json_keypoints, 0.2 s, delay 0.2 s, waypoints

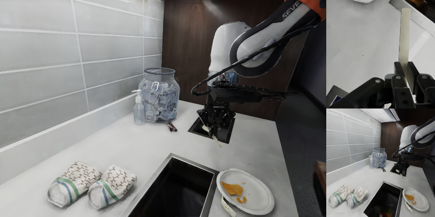R 488 -10 103, -5 6 -100, 79 61 0, 11. Camera 395 498 399, 47 -79 -40, -85 -53 5
{"arm": {"points": [493.6, -16.7, 222.3, 475.6, -19.0, 102.7, 499.9, -0.3, 102.6]}}

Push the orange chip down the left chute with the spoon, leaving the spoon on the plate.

{"arm": {"points": [430.5, 2.7, 237.7, 415.9, -0.1, 118.2, 426.8, 16.6, 118.1]}}
